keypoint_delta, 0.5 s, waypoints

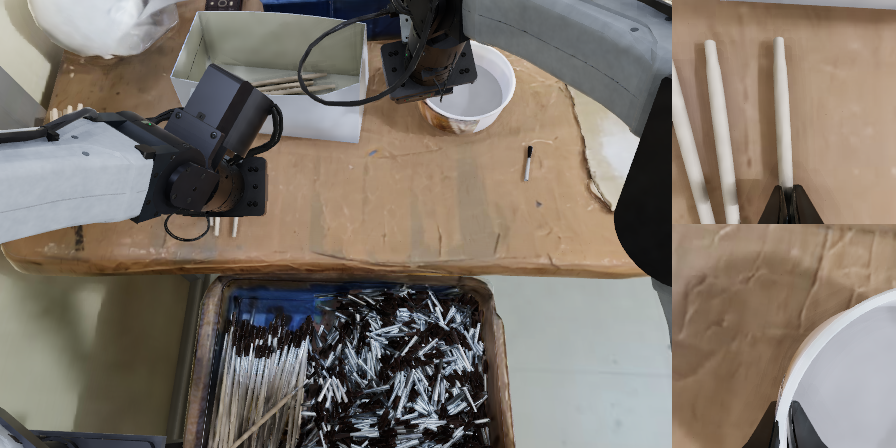R 102 515 416, 5 94 34, 98 -11 16, 6. L -138 539 277, 0 91 40, 100 1 -2, 6. Camera 553, -2 92 39, 100 2 0

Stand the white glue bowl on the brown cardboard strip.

R501446499505498506492500504 L496437480513498500525499505
